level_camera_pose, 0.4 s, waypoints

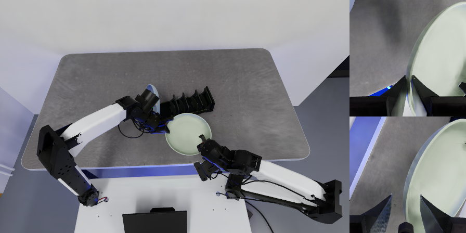R 106 737 273, -33 78 52, -42 -62 67, 36. L -37 728 352, 56 83 -4, 83 -56 -4, 6. Camera 870, 0 86 51, 100 0 0
R527684318467578552458438567036 L491682338556583496583444496006

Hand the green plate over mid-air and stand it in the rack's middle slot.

R526684318465578552460437566000 L491682338556583496583444496000
